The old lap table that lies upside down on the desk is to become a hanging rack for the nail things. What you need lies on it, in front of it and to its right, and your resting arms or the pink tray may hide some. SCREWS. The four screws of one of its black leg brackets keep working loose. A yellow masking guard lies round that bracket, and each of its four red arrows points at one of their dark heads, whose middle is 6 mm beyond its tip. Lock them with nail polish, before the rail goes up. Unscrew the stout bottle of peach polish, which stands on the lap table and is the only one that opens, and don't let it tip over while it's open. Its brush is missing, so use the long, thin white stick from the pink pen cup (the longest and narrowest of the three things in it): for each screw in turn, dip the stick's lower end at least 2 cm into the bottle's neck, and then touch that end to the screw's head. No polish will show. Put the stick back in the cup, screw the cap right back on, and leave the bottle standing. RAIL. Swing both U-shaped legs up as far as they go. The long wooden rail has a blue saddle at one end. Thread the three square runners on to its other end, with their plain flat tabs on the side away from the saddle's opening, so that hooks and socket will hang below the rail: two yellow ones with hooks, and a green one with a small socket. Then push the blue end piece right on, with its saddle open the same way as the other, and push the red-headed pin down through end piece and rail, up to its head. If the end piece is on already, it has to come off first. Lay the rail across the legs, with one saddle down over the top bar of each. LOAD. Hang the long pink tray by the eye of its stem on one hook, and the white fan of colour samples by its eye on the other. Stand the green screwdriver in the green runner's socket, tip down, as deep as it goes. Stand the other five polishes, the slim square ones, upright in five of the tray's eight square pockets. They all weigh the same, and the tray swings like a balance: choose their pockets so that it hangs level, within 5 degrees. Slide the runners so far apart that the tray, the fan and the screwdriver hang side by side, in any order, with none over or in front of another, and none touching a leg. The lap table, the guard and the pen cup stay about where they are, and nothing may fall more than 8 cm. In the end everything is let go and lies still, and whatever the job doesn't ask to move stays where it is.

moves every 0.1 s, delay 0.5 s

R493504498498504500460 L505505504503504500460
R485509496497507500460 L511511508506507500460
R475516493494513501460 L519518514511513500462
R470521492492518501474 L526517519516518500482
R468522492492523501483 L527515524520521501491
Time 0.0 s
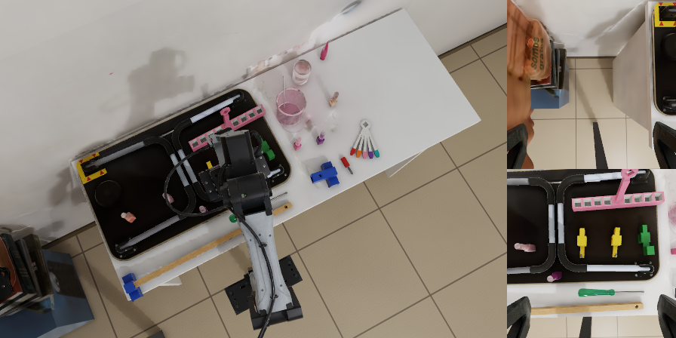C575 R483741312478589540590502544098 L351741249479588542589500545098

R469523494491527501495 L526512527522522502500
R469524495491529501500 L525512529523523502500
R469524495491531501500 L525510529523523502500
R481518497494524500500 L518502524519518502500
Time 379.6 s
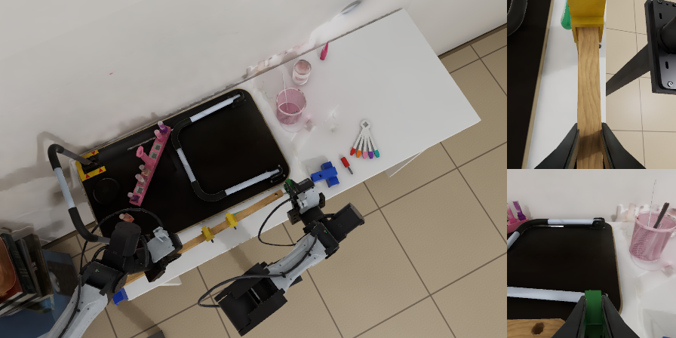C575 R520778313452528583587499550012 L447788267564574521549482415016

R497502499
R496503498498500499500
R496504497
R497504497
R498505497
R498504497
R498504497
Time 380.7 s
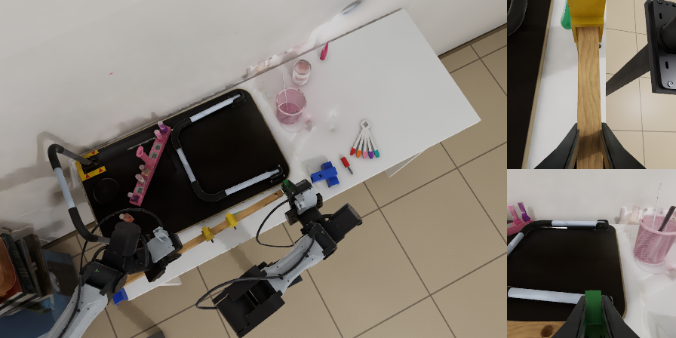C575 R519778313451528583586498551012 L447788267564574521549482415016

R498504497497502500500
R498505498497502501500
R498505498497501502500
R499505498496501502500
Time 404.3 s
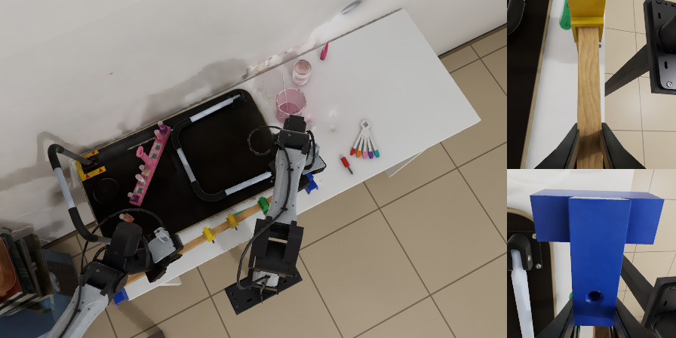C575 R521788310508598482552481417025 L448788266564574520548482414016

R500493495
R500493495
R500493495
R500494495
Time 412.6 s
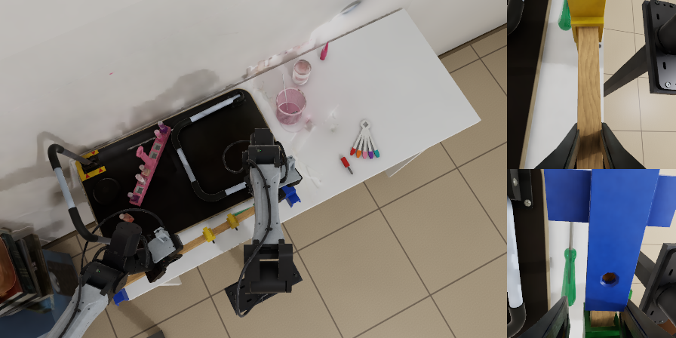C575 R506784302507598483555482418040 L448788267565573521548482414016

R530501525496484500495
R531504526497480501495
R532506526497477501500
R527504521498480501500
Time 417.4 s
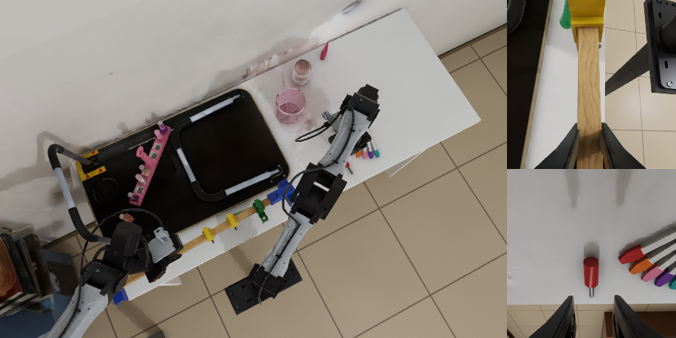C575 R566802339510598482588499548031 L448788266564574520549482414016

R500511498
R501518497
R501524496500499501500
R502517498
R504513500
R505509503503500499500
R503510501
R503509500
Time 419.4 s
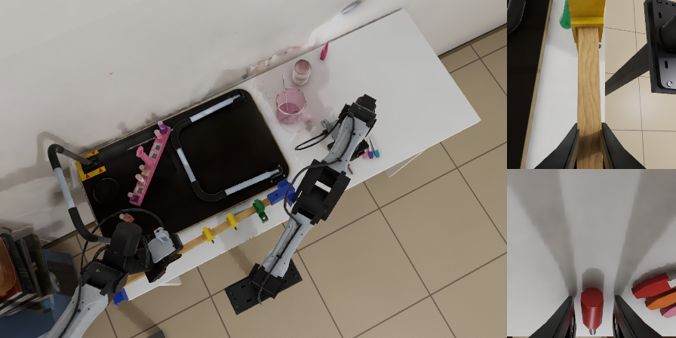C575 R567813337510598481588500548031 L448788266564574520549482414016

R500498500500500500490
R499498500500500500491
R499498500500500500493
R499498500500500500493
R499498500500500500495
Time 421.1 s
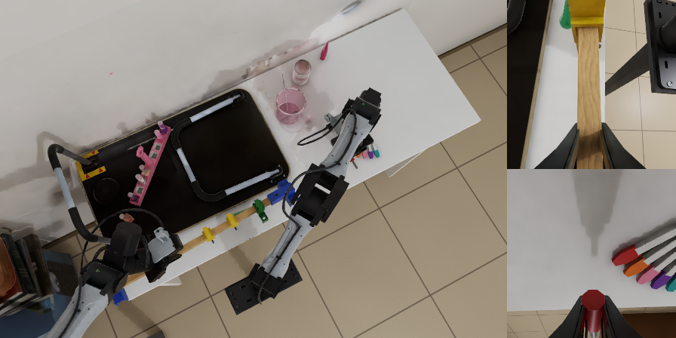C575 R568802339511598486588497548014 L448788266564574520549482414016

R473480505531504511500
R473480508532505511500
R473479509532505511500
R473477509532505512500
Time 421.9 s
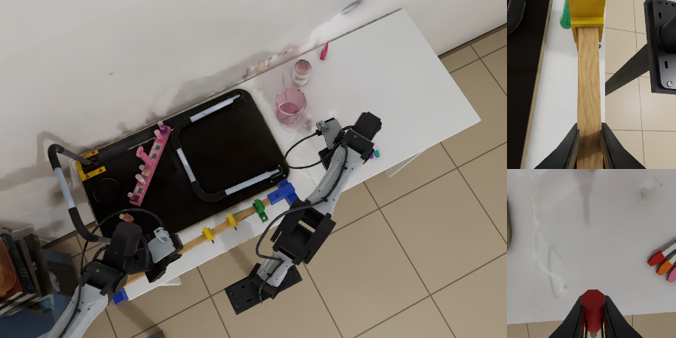C575 R550789333492596528591496541014 L448788266564574520549482414016

R470468503533503513500
R471467503532503513500
R471466502532503513500
R471466500529502512500
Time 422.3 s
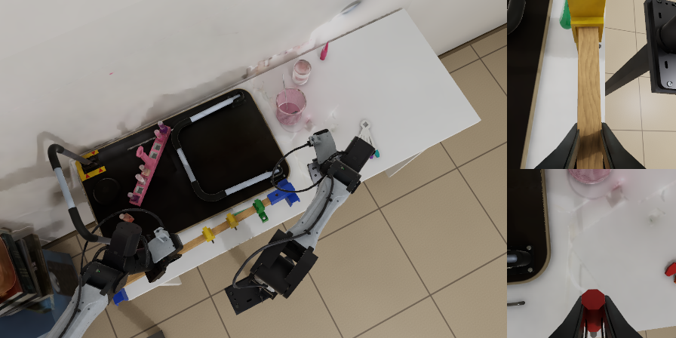C575 R539782328484582556594495535014 L448788266564574520549482414016

R471466496526501511500
R472468490520500509500
R472472484514499508500
R479481489509499506500
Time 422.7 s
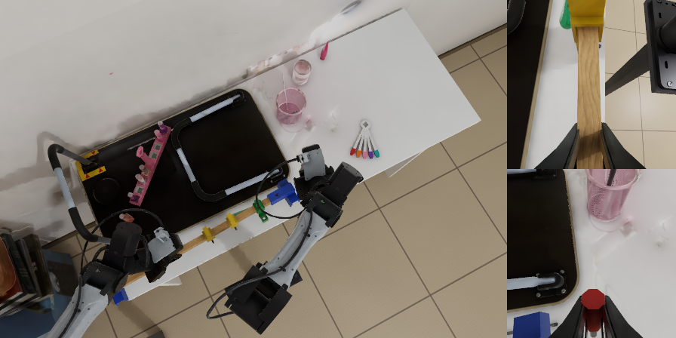C575 R528776323480562576596495529014 L448788266564574520549482414016

R479488488505498507500
R479494485502498507500
R483498488500498507500
R484498490500498506500
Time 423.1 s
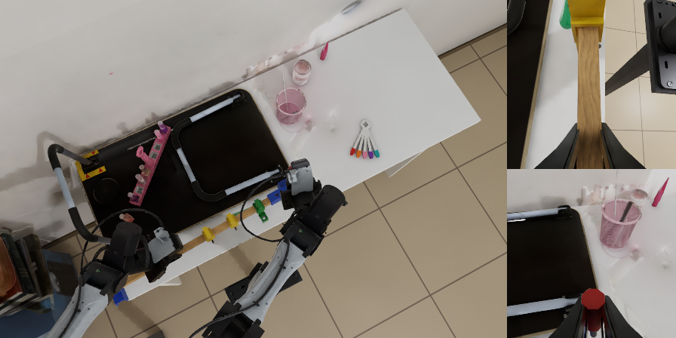C575 R519767317480544587596493526014 L448788266564574520549482414016

R485497492500498506500
R489506494499498506500
R494512497499498505500
R497516500499498505500
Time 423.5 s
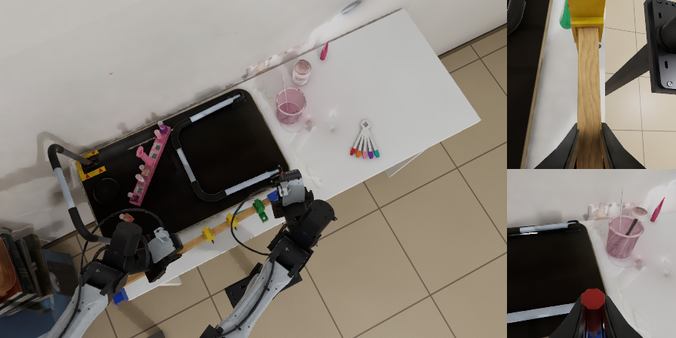C575 R515764312480540589597493525014 L448788266564574520549482414016

R499513502499498504500
R500505503
R500501503503499501500
R499503503503498501500
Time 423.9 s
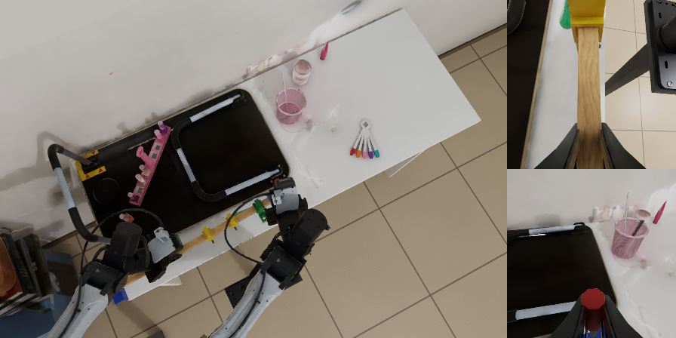C575 R512765309479540589597495525014 L448788266564574520549482414016

R500501504503498500500
R501500505503498500500
R501500505504498500500
R500500505504498500500
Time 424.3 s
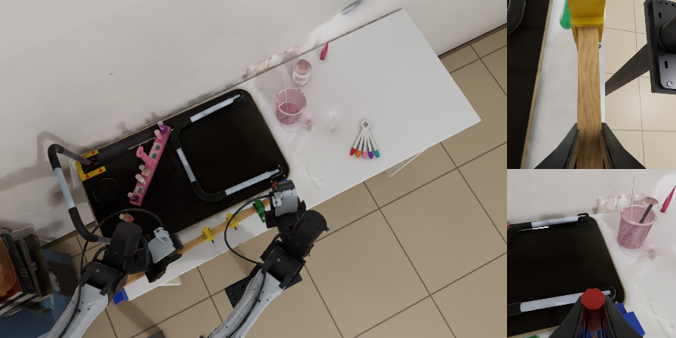C575 R511769308478542588597498525014 L448788266564574520549482414016

R500498505504498499500
R501494506504498499500
R501493506504498499500
R501494506503498499500
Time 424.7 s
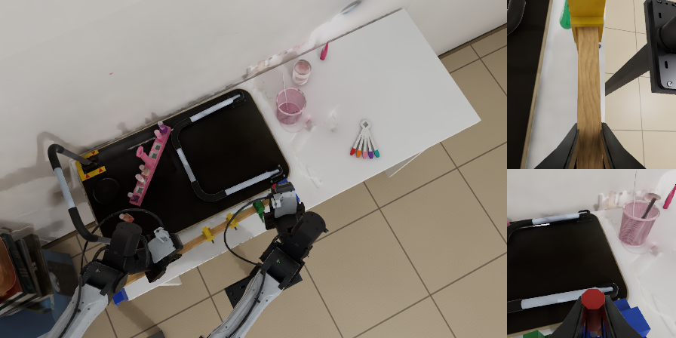C575 R511771308478542588597499525014 L448788266564574520549482414016

R501494506503498499500
R501495505503498500500
R500496504
R500496502
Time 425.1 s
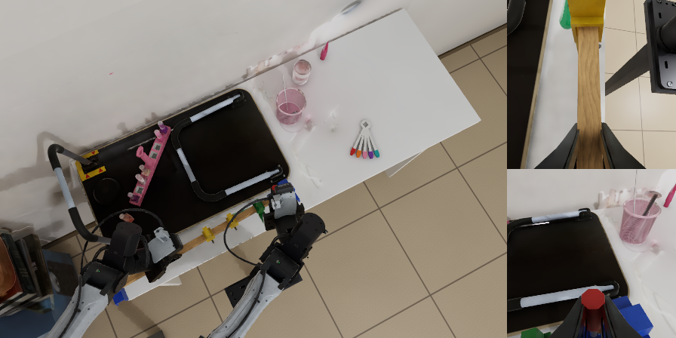C575 R511772308478542588597499525014 L448788266564574520549482414016

R500498501
hold
hold
hold
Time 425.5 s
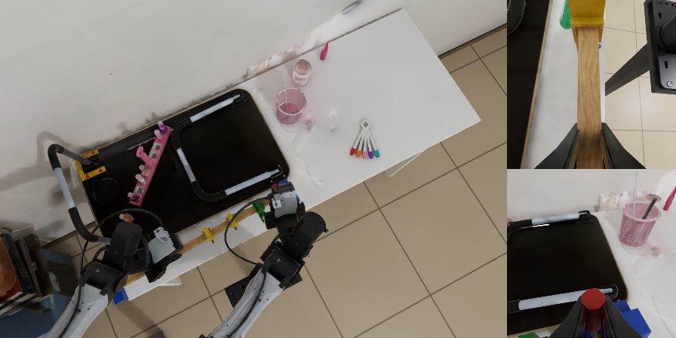C575 R511771309477540589596498526014 L448788266564574520549482414016

hold
R501502500495501499500
R502503500491501498500
R503502499491501498500
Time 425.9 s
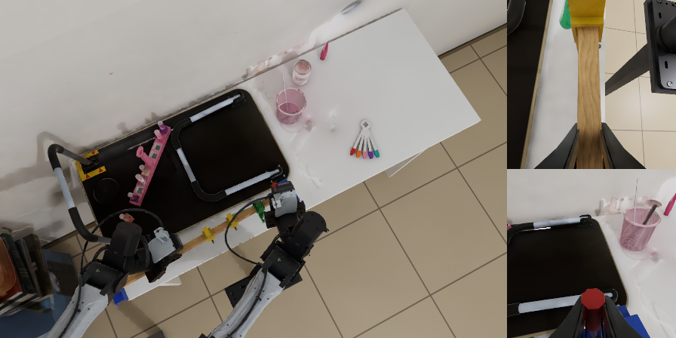C575 R511770309476539589596497527014 L448788266564574520549482414016

R502501499494501497500
R501503497496501498500
R500502497497501498500
R500501498
hold
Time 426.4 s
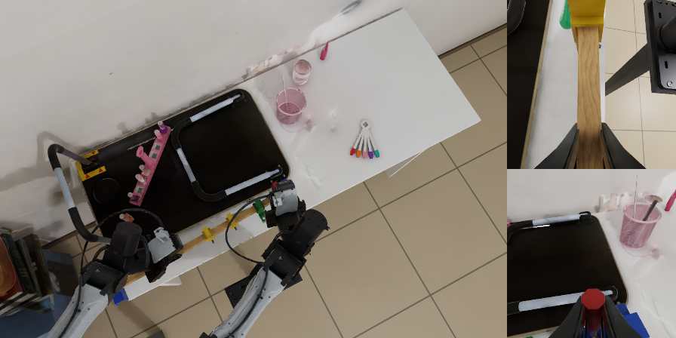C575 R512770310476543587596499527014 L448788266564574520549482414016

hold
hold
hold
hold
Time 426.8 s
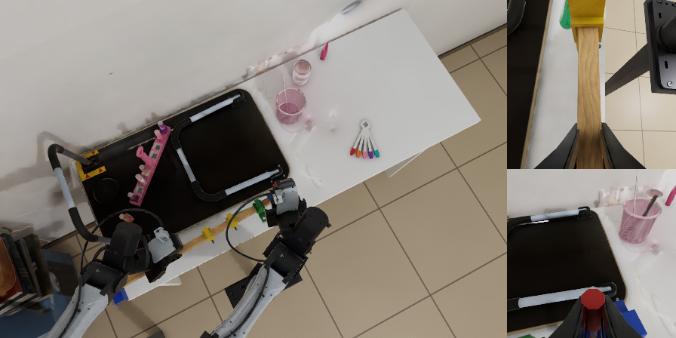C575 R512771309477546586597499526014 L448788266564574520549482414016

hold
hold
R500500500
hold
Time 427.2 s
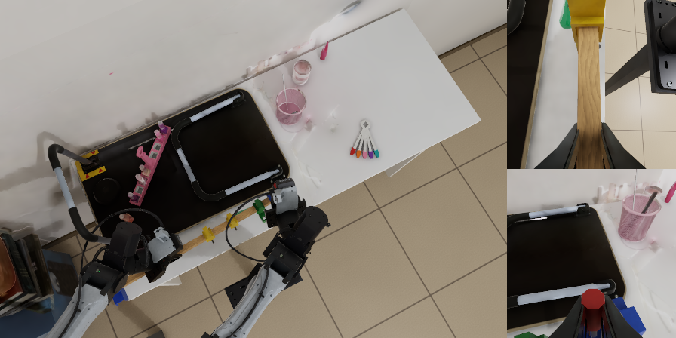C575 R512771309478547586597498526014 L448788266564574520549482414016

R500502499
R500503499
R501505499
R501507499
R501510498
R500513498
R500514498
R500510498
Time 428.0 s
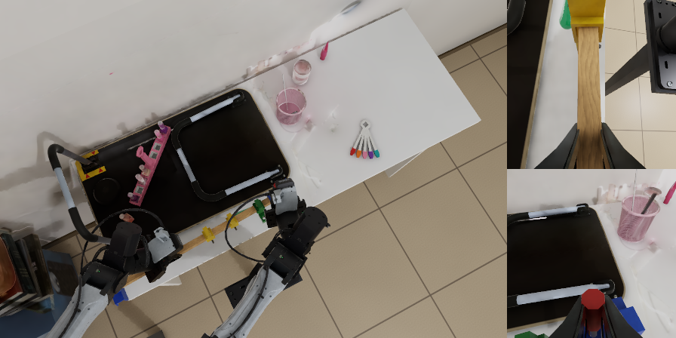C575 R512771309478546586597497526014 L448788266564574520549482414016

R501507499
R501507499
R501508499
R501508499
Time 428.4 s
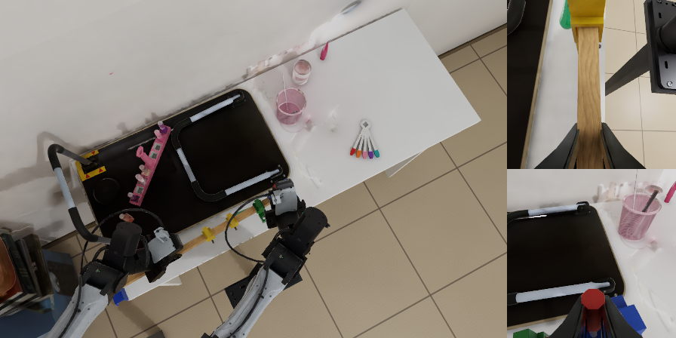C575 R512773308478547585596497526014 L448788266564575520549482415016

R501507499
R501505499
R501503499
R501503499 L501499502
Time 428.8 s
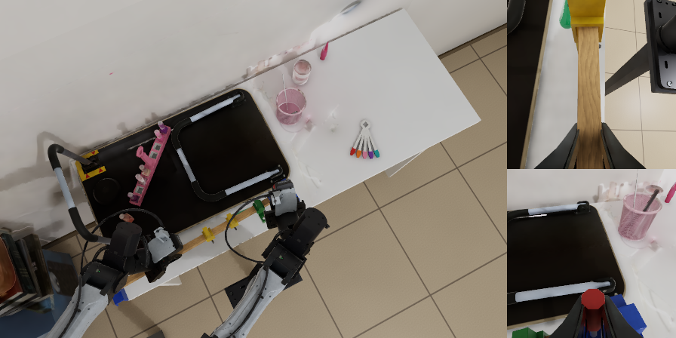C575 R512773308478546586596497527014 L448788266563575520549482415016

R500503500 L501499502
R500503500 L501499502
R500502500 L501499502
L501499502
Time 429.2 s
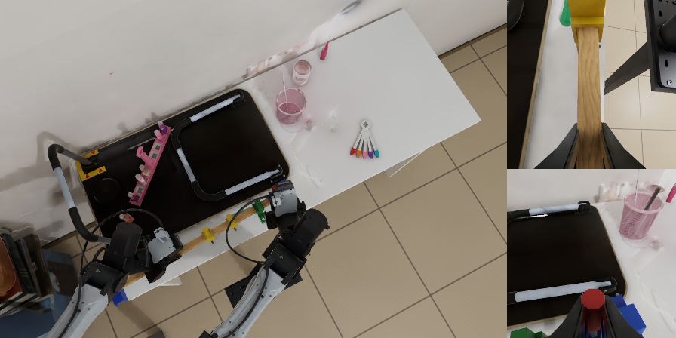C575 R512774308477546586596497527014 L447789266563575520549482415016

L501499501
L501499501
R500496501
R500491502
R499486502
R499481503
R498478503
R497478504 L500501498
R497482503 L499503496
R498486502 L498504495497500501490
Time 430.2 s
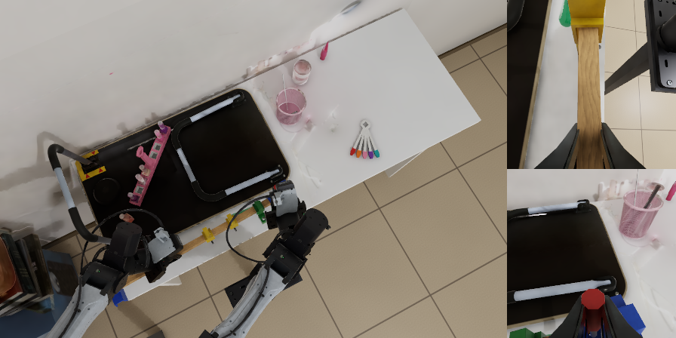C575 R512773309478547586596497526014 L448788267563574521549482414016

R499488501 L498504495497500502490
R499488501 L498504495497500502490
R499488502 L497504496497500502490
R499487502503500500500 L497503497
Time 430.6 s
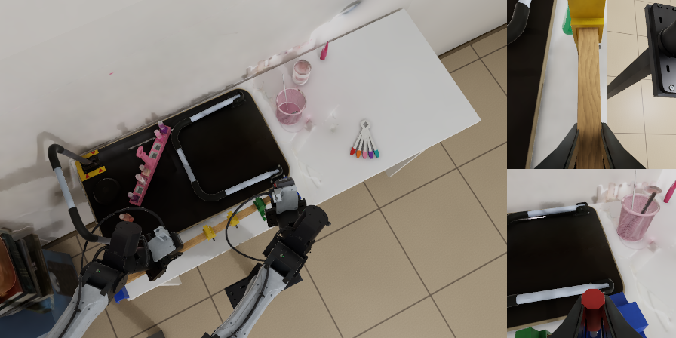C575 R512770309478548585597497526014 L448787268565573522548484414016

R499491502503500500500 L498502499
R499497501
R499501500
R499504499
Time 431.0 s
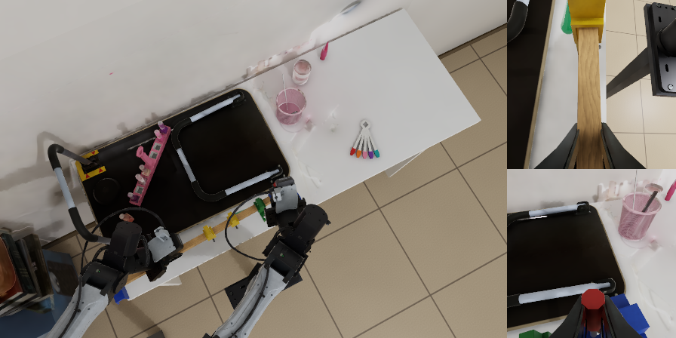C575 R512770309478549585597498526014 L448788267564574521548482414016

R500506499
R500508498
R499507499
R499504500503498499500
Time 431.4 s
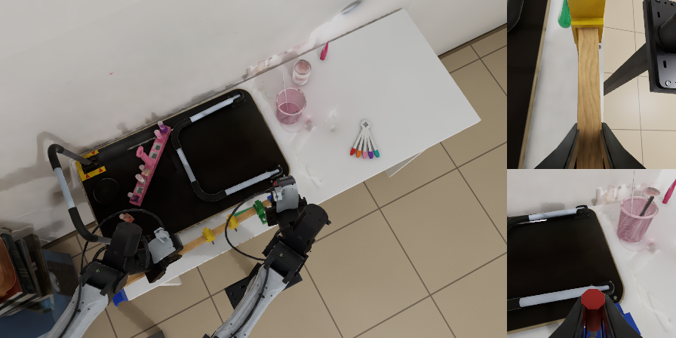C575 R512769309479548585597499525014 L448788266564575520548481415016

R499502500503498499500
R499501500503498499500
R499501500503498499500
R499501500503498499500
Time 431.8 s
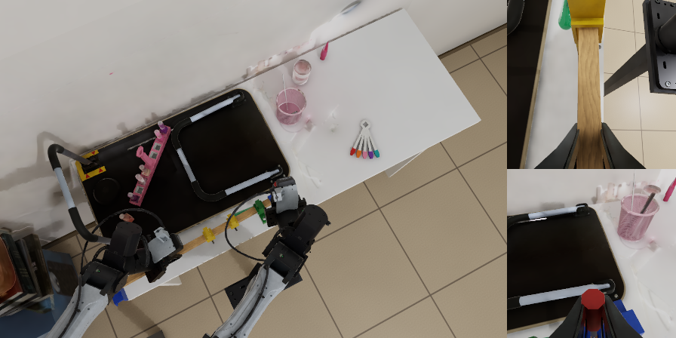C575 R512770309479548585597499525014 L448788266564574520548482414016

hold
hold
hold
hold
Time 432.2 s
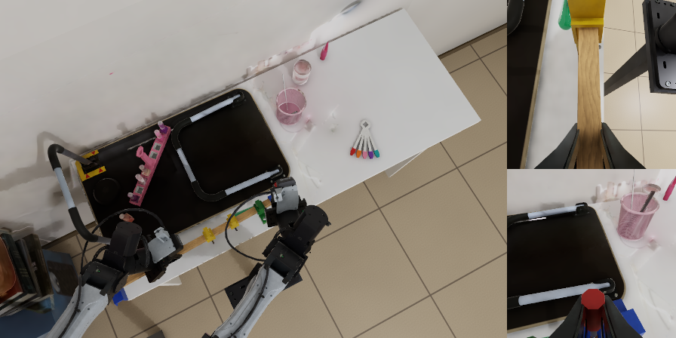C575 R512771309478547585597499525014 L448788266564574520548482414016

hold
hold
hold
R500503499
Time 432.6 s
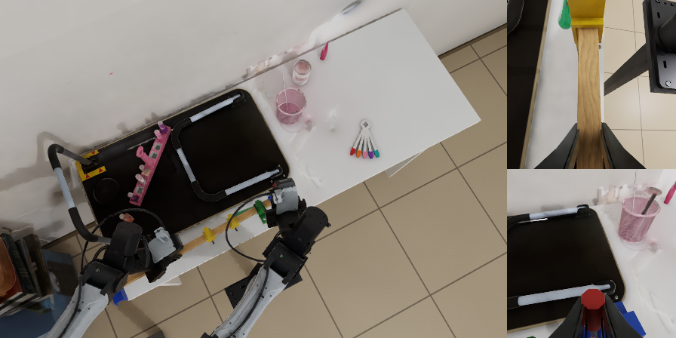C575 R512771309478546586596498526014 L448788266564575520548482414016

R501505498499501501500
R502506497
R502506497498501501500
R501505498
R499506498
R499507498
R499508498
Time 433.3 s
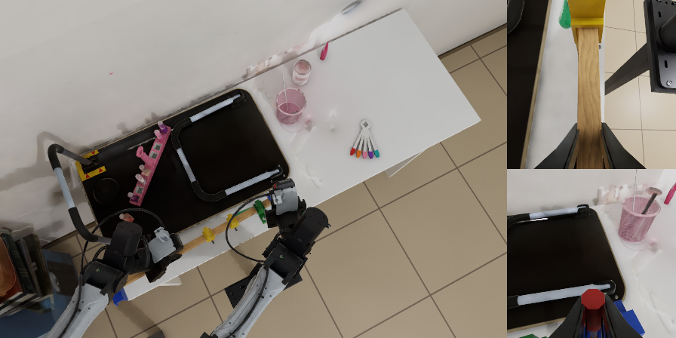C575 R513772308478546586597498525014 L448788266563575520548482414016

R500508498
R500508498
R500507498
R500506499
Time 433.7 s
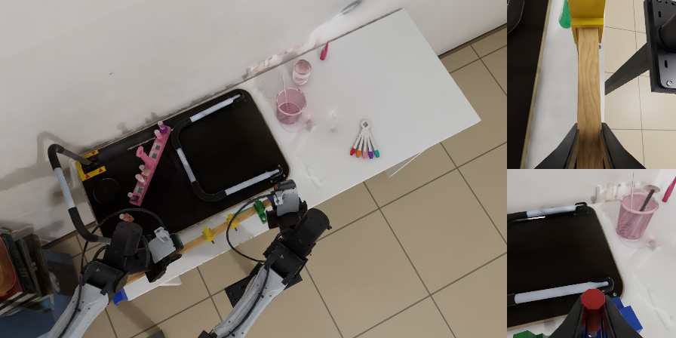C575 R513773308478546586597498525014 L448788266563575520548482414016

R500505499 L501498500
R500504499 L501498500
R501504499 L501498500
R501504499 L501498500
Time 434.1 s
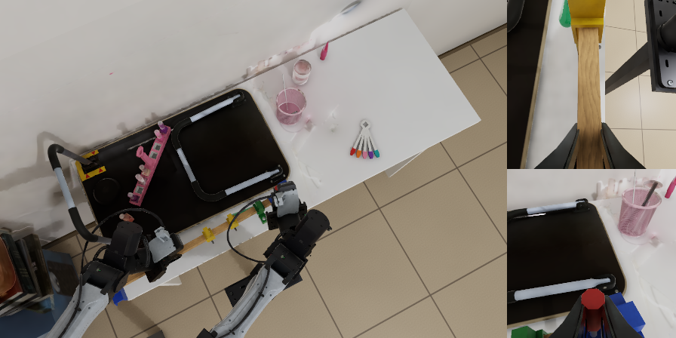C575 R513775308478546586597499526014 L448789266563575520548482414016

R501504499 L501498500
R501504499 L501498500
R501504499 L501498500
R501504499 L501498500
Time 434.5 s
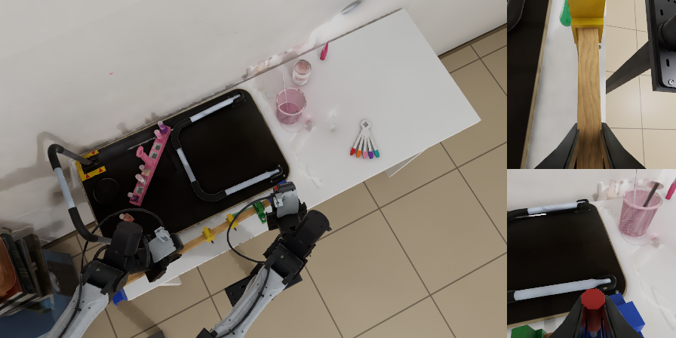C575 R513775308478546586597499526014 L447789266563575520549482414016

R501504499 L501498500
R501503499 L501498500
R501503499 L501498500
R500503499 L501498500
R500502499 L501498500
R500502499 L501498500
L501498500
L501498500
L501498500
L501498500
L501498500
L501498500
L501498500
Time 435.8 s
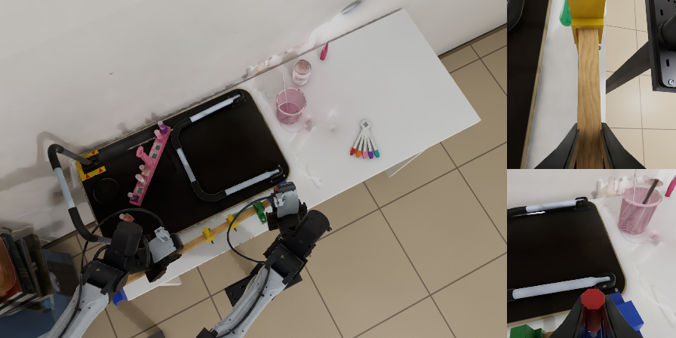C575 R513776308478547586597499525014 L447789266563575520549482414016

R499494501
R498489502
R498484503
R499479504
R499475506
R499474506
R499479506503499500500 L499502498
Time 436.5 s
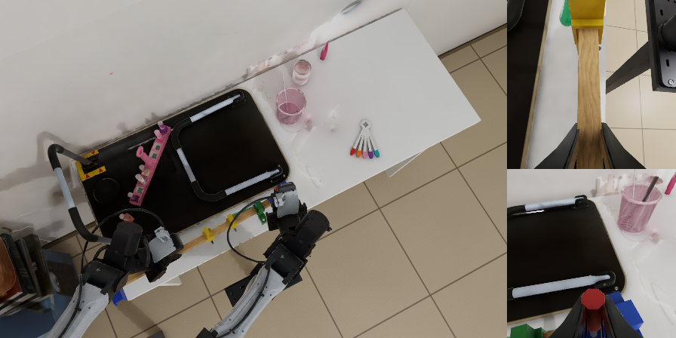C575 R513776307479548585597499525014 L448789266563575520548482414016

R499483505503499500500 L498504498
R500486504504499500500 L497505498
R500486504504499499500 L497505498
R500485505504499499500 L498505498
